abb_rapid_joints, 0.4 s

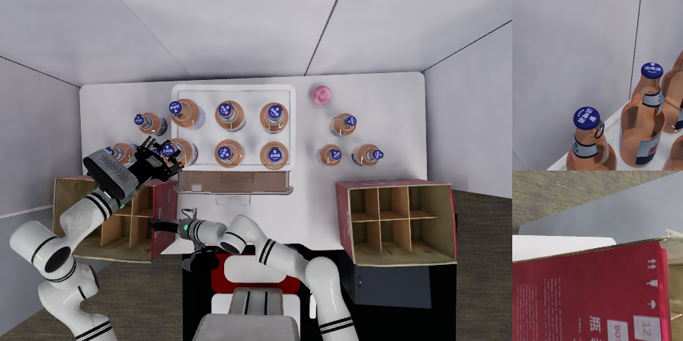R joints 82 115 -138 -49 103 33 -131, 309 262 255, 1 76 -65, 5 64 76, 23. L joints -67 -78 64 74 -62 -103 16, 509 157 514, 51 -48 -71, -68 -73 1, 27. Camera 483 -62 1400, -2 3 -100, -2 -100 -3
T_ROB_R: MoveAbsJ [82.1,115.5,-137.9,-49.1,103.1,33.4,-130.8], vmax, fine, tool0;
T_ROB_R: g_MoveTo 22.9;
T_ROB_L: MoveAbsJ [-66.8,-77.6,64.2,73.7,-62.5,-103.1,15.7], vmax, fine, tool0;
T_ROB_L: g_MoveTo 27.2;

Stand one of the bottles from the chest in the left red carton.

T_ROB_R: MoveAbsJ [83.1,114.7,-140.4,-49.1,106.4,32.1,-131.5], vmax, fine, tool0;
T_ROB_R: g_MoveTo 0.0;
T_ROB_L: MoveAbsJ [-67.3,-77.2,63.5,74.1,-62.8,-102.7,15.6], vmax, fine, tool0;
T_ROB_L: g_MoveTo 0.0;
